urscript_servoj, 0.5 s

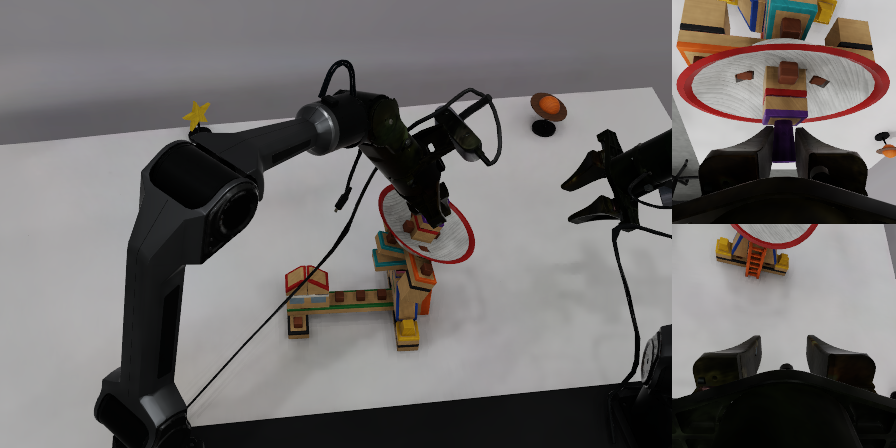R joints -25 93 -49 48 59 35, 297 -274 199, 26 59 -77, 95 -2 30, 43. L joints -48 111 -86 -17 44 43, 290 -74 224, 15 -48 -86, 98 17 8, 17. Camera -489 151 1047, 68 -7 -73, -11 -99 0
servoj([-0.4297, 1.6168, -0.8471, 0.8390, 1.0256, 0.6119]) # right
rq_move(144) # right
servoj([-0.8453, 1.9443, -1.5078, -0.2973, 0.7644, 0.7442]) # left
rq_move(211) # left

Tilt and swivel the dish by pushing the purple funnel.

servoj([-0.9218, 2.0680, -1.7441, -0.0867, 0.9737, 0.5493]) # left
rq_move(255) # left
